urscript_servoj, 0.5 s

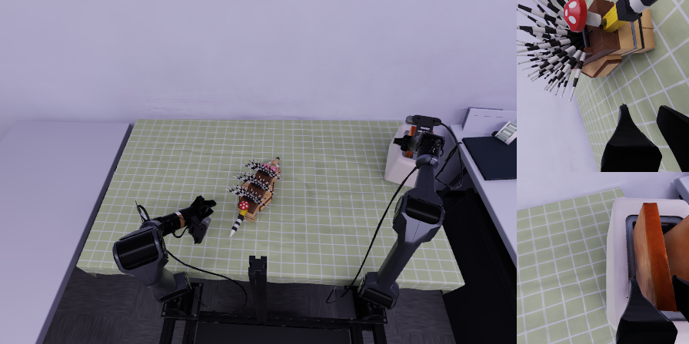R joints -24 113 -103 2 43 -8, 503 -508 196, 59 -25 -77, -31 -95 7, 35. L joints 25 84 -21 90 -57 53, 283 226 99, 61 -62 -50, -35 35 -87, 31. Camera -195 18 1016, 57 4 -82, 3 -100 -2
servoj([-0.4193, 1.9794, -1.7894, 0.0414, 0.7518, -0.1327]) # right
rq_move(166) # right
servoj([0.4318, 1.4665, -0.3676, 1.5676, -0.9950, 0.9216]) # left
rq_move(175) # left

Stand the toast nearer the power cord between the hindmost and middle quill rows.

servoj([-0.4110, 1.9951, -1.7972, 0.0213, 0.7426, -0.1191]) # right
rq_move(169) # right
rq_move(174) # left
